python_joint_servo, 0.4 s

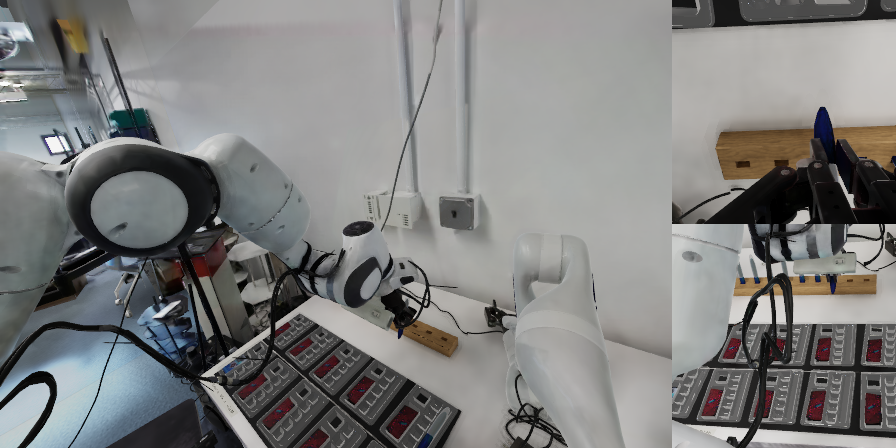R joints -7 42 10 -105 -15 165 5, 718 46 107, 32 4 -95, -14 99 0, 14. Camera 290 -402 644, 50 80 -34, 81 -57 -16
arm.servo_j([-0.124, 0.741, 0.179, -1.828, -0.257, 2.881, 0.087])
arm.gripper.move(0.014)

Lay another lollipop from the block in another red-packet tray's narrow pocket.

arm.servo_j([-0.162, 0.763, 0.225, -1.635, -0.211, 2.215, -0.014])
arm.gripper.move(0.000)
